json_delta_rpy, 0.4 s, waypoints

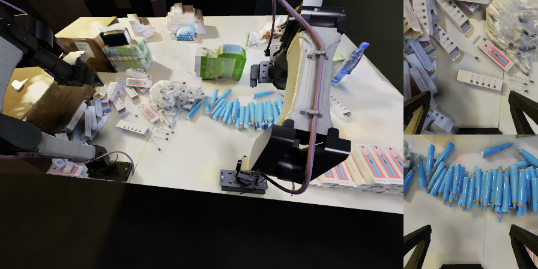R 273 -353 326, 48 -1 -88, -1 -100 0, 90. L 274 355 308, 42 -2 -91, 1 -100 2, 90. Camera -157 -176 656, 52 9 -85, 10 -99 -5

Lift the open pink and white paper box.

{"left": {"position": {"x": -4.8, "y": -15.6, "z": -35.3}, "rotation": {"roll": 0.4, "pitch": 0.0, "yaw": 11.3}}}
